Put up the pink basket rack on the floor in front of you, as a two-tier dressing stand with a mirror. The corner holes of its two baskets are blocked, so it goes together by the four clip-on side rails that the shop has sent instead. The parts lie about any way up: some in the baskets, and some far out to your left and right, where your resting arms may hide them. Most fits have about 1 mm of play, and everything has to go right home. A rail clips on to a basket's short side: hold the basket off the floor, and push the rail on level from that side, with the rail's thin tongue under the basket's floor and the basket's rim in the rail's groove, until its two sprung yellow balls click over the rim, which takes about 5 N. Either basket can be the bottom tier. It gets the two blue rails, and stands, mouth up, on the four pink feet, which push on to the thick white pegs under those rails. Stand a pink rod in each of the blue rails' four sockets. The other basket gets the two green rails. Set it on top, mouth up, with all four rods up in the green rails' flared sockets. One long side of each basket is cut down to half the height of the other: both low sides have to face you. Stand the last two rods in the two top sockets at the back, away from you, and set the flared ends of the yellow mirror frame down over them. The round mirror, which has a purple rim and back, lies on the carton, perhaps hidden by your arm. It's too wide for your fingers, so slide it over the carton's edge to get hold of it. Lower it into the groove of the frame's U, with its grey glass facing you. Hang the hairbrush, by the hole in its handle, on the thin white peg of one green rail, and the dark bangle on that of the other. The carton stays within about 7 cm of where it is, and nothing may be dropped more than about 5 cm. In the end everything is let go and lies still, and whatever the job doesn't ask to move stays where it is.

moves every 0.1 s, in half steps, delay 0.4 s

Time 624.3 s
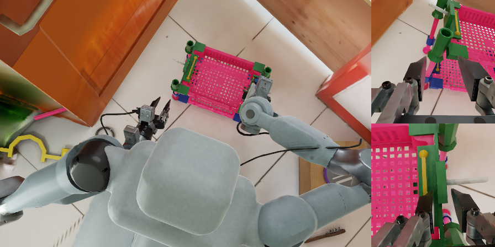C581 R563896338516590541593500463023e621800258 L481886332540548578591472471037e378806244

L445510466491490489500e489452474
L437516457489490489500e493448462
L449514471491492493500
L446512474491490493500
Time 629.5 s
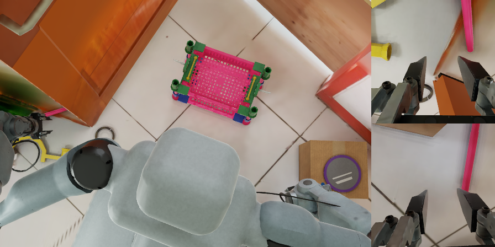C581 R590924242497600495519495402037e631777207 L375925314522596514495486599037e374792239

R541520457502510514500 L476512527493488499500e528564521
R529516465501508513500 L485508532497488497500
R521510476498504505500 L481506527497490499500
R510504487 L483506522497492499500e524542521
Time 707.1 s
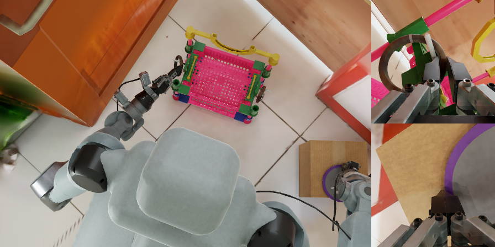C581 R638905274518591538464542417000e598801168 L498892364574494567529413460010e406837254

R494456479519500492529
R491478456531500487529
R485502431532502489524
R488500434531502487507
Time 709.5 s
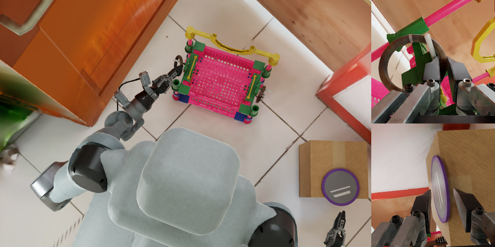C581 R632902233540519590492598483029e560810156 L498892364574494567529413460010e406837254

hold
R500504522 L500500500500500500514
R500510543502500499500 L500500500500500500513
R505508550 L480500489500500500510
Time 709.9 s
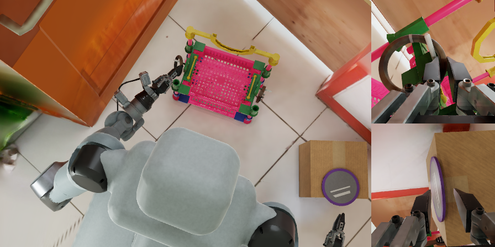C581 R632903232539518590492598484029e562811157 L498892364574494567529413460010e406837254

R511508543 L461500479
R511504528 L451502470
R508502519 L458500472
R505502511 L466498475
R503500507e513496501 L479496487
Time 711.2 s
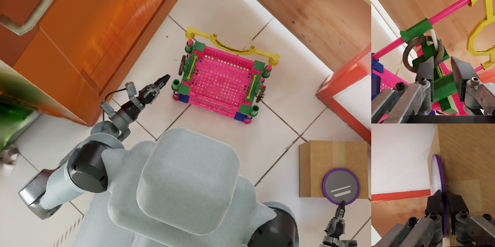C581 R635905243540516590493599486007e565815160 L486893354575494566529413460021e399831249

R496506495e510494498 L492498497
R496506495e510494498 L496498500
R497506497 L497496499
R497506497 L497496499
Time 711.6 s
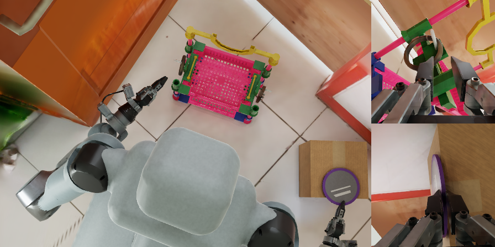C581 R635905243540516590493599486007e565814160 L484892353575494566529413460021e398830248

R498506496
R498506496
R497506497
R497506497
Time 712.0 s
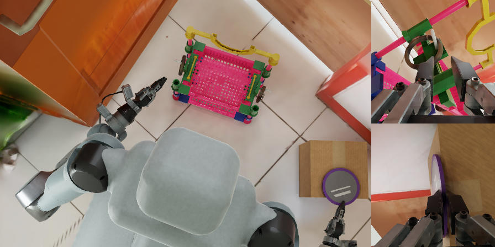C581 R635904243540516590493599486007e566814160 L483892352574494567529413460021e398830247

R497506497
R497506497
R497506497
R498506496
R498506496
R498506496
R498506496
R498498496
R498488496
R499466498
R501446502
R499426509503498497495
R498418516504496494500
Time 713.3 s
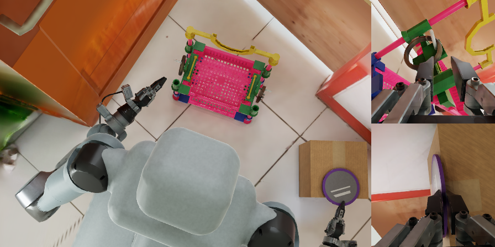C581 R635904243540517590492599485006e566812159 L483892352574494567529413460021e398830247

R483420544507486484500
R466426570509476475500
R462436576511474474497
R463446569510476477497
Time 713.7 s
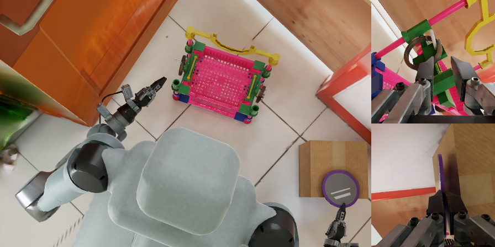C581 R633895242539519590493598483004e566805154 L483892352574494567529413460021e398830247

R473456556508480482497
R473454556508480482497
R468450560509478479497
R469452558510482481497
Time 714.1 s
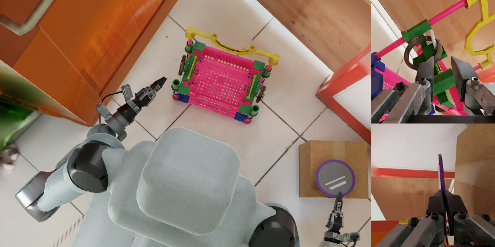C581 R625886253525511596512598485004e568801153 L483892352574494567529413460021e398830247

R469452558510482481497
R464452560509478479497
R471452557508480482497
R469452558508480482497
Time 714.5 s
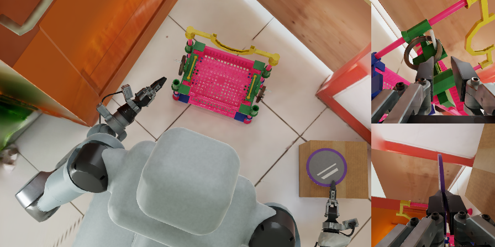C581 R619880262513507599526596490004e572801154 L483892352574494567529413460021e398830247

R464452560509478479497
R469452556510480481497e520506511
R468454554508480482497
R468452558509478479497
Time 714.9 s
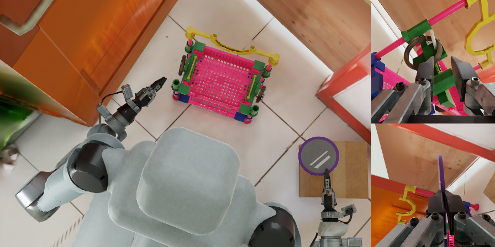C581 R612875271500505600539592495004e577800155 L483892352574494567529413460021e398830247

R471450557510480481497
R469452556508480484497
R461452557507478480497
R466452555508480482497
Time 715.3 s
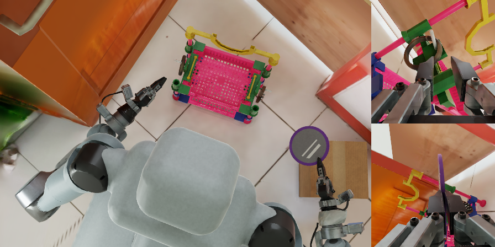C581 R605869281485504599551586504004e581800157 L483892352574494567529413460021e398830247

R465452553508478484497
R461452557509476479497
R465452553508480482497
R464452554508480484497
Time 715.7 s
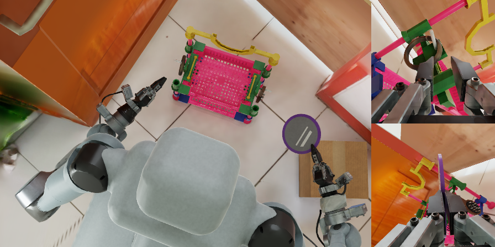C581 R599864291473504596560579513004e588799160 L483892352574494567529413460021e398830247

R458454556508476482497
R463452552508478482497
R462452550508478482497
R457454554508476482497e537506537
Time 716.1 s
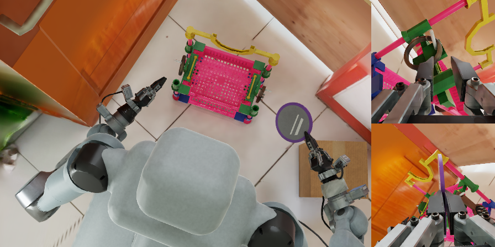C581 R593859300460507592568570524004e595799165 L483892352574494567529413460021e398830247

R462454550508480484497e531508535
R462454550508480482497
R456454552507476480497
R462450550508478484497
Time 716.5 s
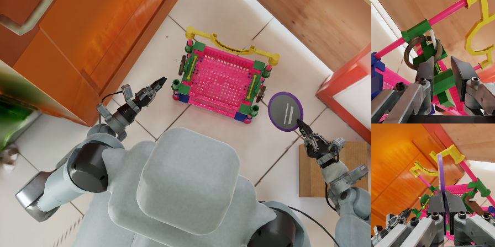C581 R586853309448512585572560536004e603798171 L483892352574494567529413460021e398830247

R461454548507478484497
R456456552505476481497
R461452548508478482497
R461452548508478484497
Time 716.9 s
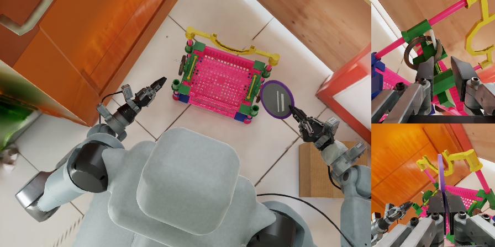C581 R579847320438518576573548548004e611799181 L483892352574494567529413460021e398830247

R458454550507476480497
R463452547507480484497
R461452546507478484497
R456454550508476482497
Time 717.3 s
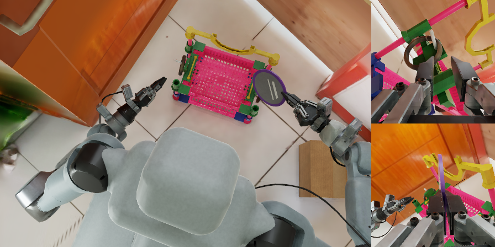C581 R573842328431525568571539558004e616801191 L483892352574494567529413460021e398830247

R463452547507480484497
R462454546507478484497
R459456549505476481497e522496597
R464456545507480484497e521484589
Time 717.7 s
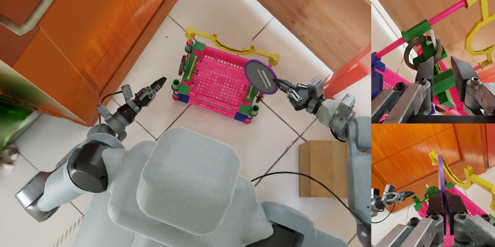C581 R566836338426533558567528569004e620806205 L483892352574494567529413460021e398830247

R466458544506478483497
R461460546505476481497
R464454545507480484497
R466458544504480483497e510462593
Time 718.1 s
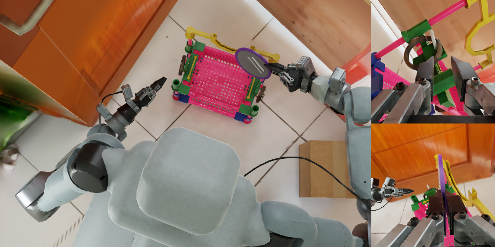C581 R559830347423541549560518578004e623807223 L483892352574494567529413460021e398830247

R463460547503476481497e508448605
R468458543506478483497
R471478540504482483497
R472494537502482484497
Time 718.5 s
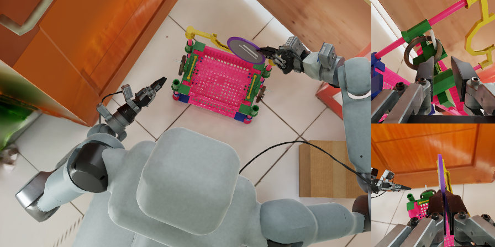C581 R553825356423551539550510586004e624804241 L483892352574494567529413460021e398830247

R470494532502482488497e494454565
R485504517502490495497e503462529
R500512504
R500516496
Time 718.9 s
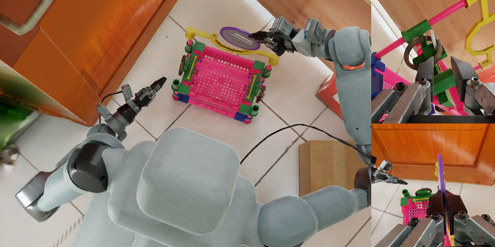C581 R546822365425560529538502592004e623797257 L483892352574494567529413460021e398830247

R497510497
R497508497
R496506495e507484497
R496506495e509480496
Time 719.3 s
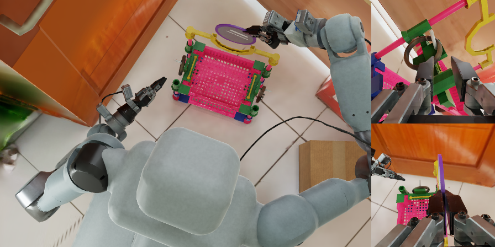C581 R545825368426562527535500594004e623793263 L483892352574494567529413460021e398830247

R498506496
R497498497
R497492497
R497490497
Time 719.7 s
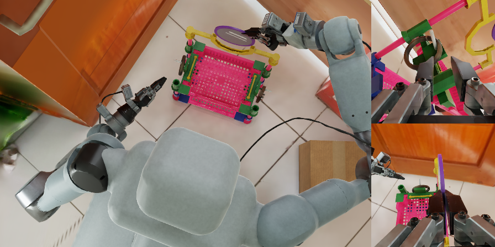C581 R545829368426562527535501594004e623792262 L483892352574494567529413460021e398830247

R496490495
R496492495
R497494499
R497494499
R497494499
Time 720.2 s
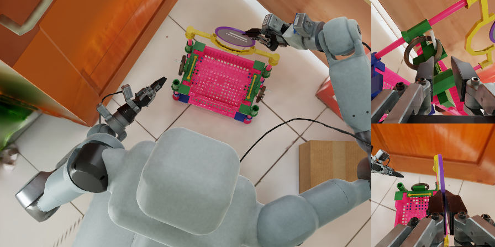C581 R545830368426562527534501594004e624792262 L483892352574494567529413460021e398830247

R497494499
R497494499
R497494499
R497496499
R497496499
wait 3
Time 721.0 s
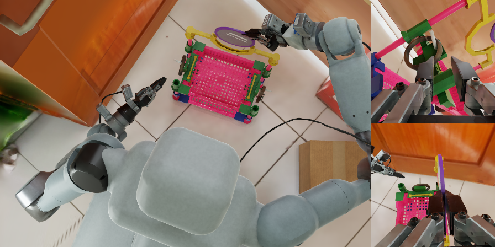C581 R545829368426561527534500594004e624792262 L483892352574494567529413460021e398830247

hold
R502504504
R503510507
R504514509
R505514507
R503516503
R502518499e503490501
R501516497e503490501
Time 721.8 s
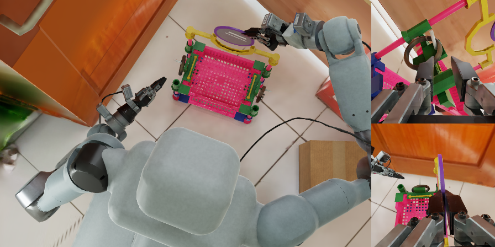C581 R545829369425561527534500594004e623792263 L483892352574494567529413460021e398830247

R504510500
R503504503
R503504503
R503504501
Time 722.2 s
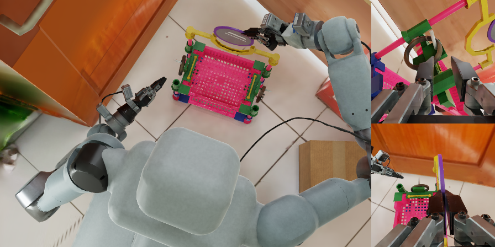C581 R545832369425561526534501594004e623791263 L483892352574494567529413460021e398830247

R503504501
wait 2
R501506502
R501508502
R503510501
R502514499
R502516499
R501516497
R500516500
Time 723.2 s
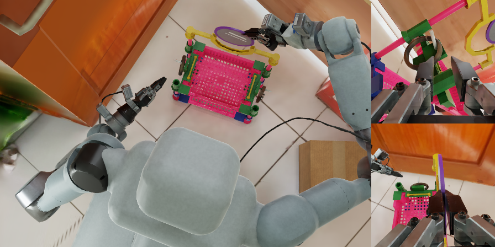C581 R545832369426561527534500594004e623791263 L483892352574494567529413460021e398830247

R500518500e501494502
R502518499e503494501
R504518498
R504510500
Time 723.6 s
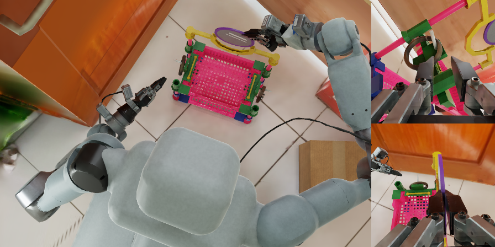C581 R545834369426561527534500594004e623791263 L483892352574494567529413460021e398830247

R502506499
R502504499
R502504499
R502504499
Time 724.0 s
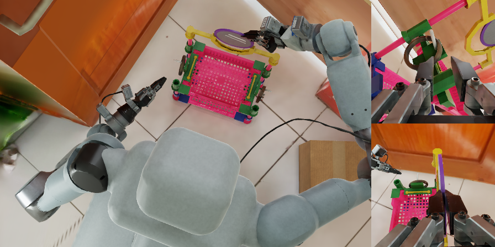C581 R545837369426561527534500594004e624791263 L483892352574494567529413460021e398830247

hold
hold
hold
hold
R500516500
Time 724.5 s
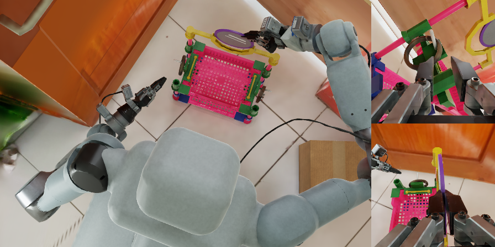C581 R546837369426561527534500594004e623791262 L483892352574494567529413460021e398830247

R500530500
R499536498
R497530499
R498524501
R498512501
R498510501
R498510501
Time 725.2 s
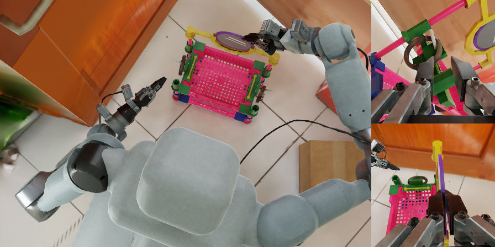C581 R546843369426561527534500594004e623793262 L483892352574494567529413460021e398830247

R497516499
R497510499
R497510499
R498512501
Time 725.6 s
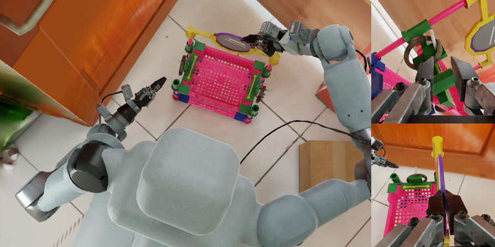C581 R546846369426561527534500594004e623794262 L483892352574494567529413460021e398830247

R500510500
R502510499
R501510497
R501510497
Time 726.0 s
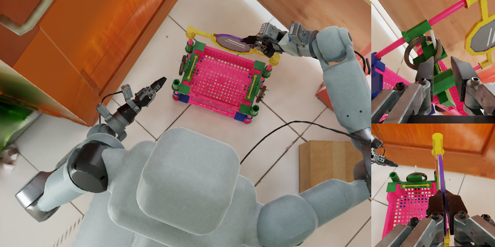C581 R546848369425561527534500594004e622795262 L483892352574494567529413460021e398830247

R501510497
R501510497
R501510497
R501510497
R503510497
R503508497
R501508497
R501510497
R501510497
R502506499
R502502499
R502502499499500498514
R502502499500500500514
R500500500500500500512
hold
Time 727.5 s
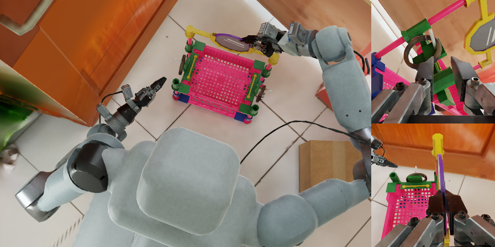C581 R545848369425561527534500594004e622795262 L483892352574494567529413460021e398830247

R500494500
R500494500
R498494501
R509470496
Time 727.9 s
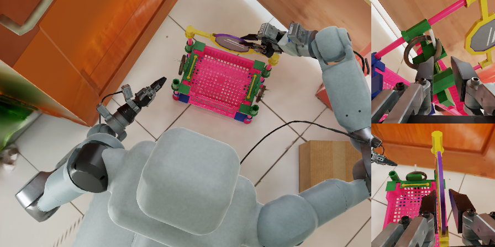C581 R546849369426561527534500594017e622795262 L483892352574494567529413460021e398830247

R520446492
R521420487
R511412480
R503442486
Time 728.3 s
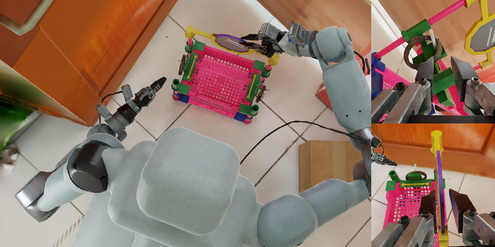C581 R546848368426562526534501594017e623794261 L483892352574494567529413460021e398830247

R498474496
R495492498
R495492498
R496492500
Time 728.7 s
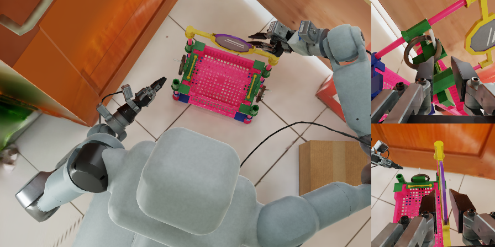C581 R551835366426561527534500594017e626790259 L483892352574494567529413460021e398830247

R496494500
R496494500
R496494500
R496492500
R496492500
R497494499
R498494501
R498494501
R498494501
R498494501
R498494501
R498496501
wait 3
